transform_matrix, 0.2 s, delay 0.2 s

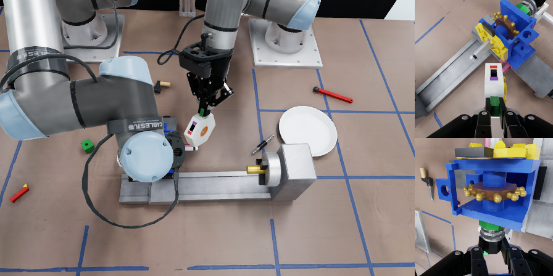R 536 -130 137, -47 -27 -84, 87 2 -49, 27. L 435 51 170, 39 -13 -91, -64 -75 -17, 13. Camera 869 17 792, -49 6 -87, 2 100 5
right matrix: -0.152 0.869 -0.470 0.536 0.962 0.022 -0.272 -0.130 -0.226 -0.493 -0.840 0.137; gripper: 0.027
left matrix: 0.662 -0.639 0.391 0.435 -0.647 -0.751 -0.132 0.051 0.377 -0.166 -0.911 0.170; gripper: 0.013

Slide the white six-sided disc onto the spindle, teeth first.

right matrix: -0.151 0.870 -0.469 0.535 0.963 0.023 -0.267 -0.127 -0.222 -0.492 -0.842 0.137; gripper: 0.000
left matrix: 0.799 -0.402 0.448 0.459 -0.411 -0.908 -0.081 0.061 0.439 -0.119 -0.890 0.176; gripper: 0.000
